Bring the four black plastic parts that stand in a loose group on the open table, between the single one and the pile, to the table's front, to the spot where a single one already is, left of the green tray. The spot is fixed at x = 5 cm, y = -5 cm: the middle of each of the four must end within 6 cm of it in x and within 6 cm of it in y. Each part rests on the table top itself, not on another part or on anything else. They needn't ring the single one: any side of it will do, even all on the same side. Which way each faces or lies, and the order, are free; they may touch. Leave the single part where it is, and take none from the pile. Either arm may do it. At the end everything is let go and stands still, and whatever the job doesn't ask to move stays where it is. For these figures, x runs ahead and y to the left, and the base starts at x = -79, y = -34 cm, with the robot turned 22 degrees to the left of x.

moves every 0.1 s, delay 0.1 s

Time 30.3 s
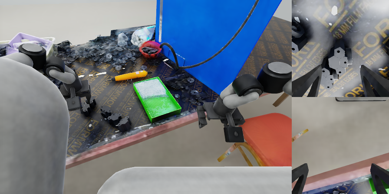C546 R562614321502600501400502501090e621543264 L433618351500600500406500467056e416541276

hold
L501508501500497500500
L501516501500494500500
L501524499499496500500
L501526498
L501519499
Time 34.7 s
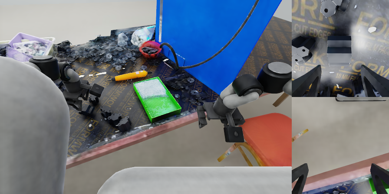C546 R562614321502600501400502501090e621543264 L433618350499600500487500401057e414533268

L501498500
hold
L502499500
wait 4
L502503501501501499500
L504507502
L503515501
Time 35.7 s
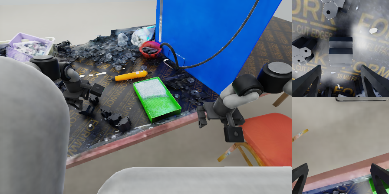C546 R562614321502600501400502501090e621543264 L434618351500600501487501401057e414534268

L502523499
L500527497
L500526497
L501519498
L501513498
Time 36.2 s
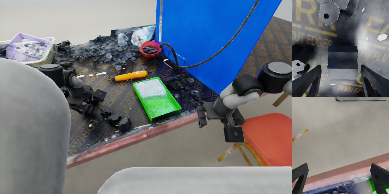C546 R562614321502600501400502501090e621543264 L434627351500600501487501401057e414538270

L500507499500501500490
L499505499500501501490
L499503499499501501484
L500502498499501500491
L499502499499501500479
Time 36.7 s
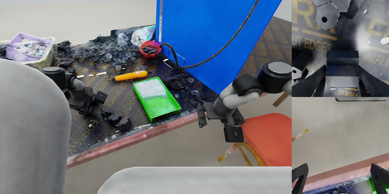C546 R562614321502600501400502501090e621543264 L434629351500600501487501401040e415539270

L499502498499501500482
L499502498499500500483
L499502499499500500483
L499502499
L499502498
L499501498
